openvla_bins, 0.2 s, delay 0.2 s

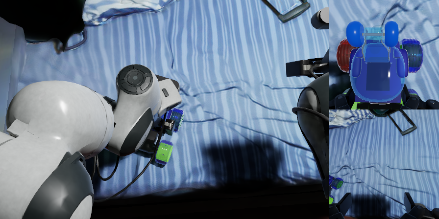R 303 -81 833, -7 -3 100, 100 -6 7, 90. L -41 50 1116, 5 31 95, 94 29 -14, 75. Camera 1095, 0 -43 -90

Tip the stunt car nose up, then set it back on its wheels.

128 128 128 128 128 128 255 128 128 128 128 128 128 101
